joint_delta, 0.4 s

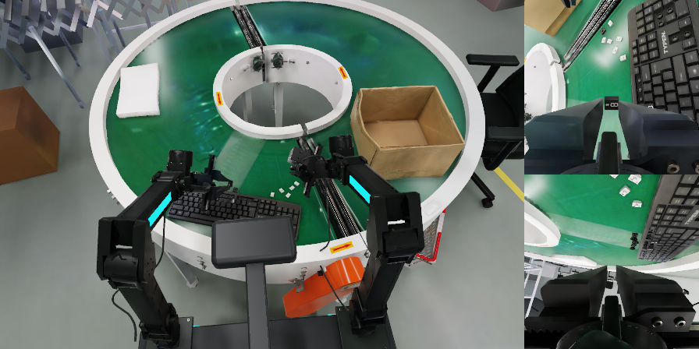R joints 4 102 67 -17 -43 -56, 425 -117 146, 41 70 -58, -91 37 -20, 10. L joints -8 101 66 -21 38 -81, 401 88 134, 36 -66 -66, -73 24 -64, 15. Camera -143 -8 961, 57 -1 -82, -6 -100 -3

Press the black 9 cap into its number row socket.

R530643727223743771499 L440636696240236419485
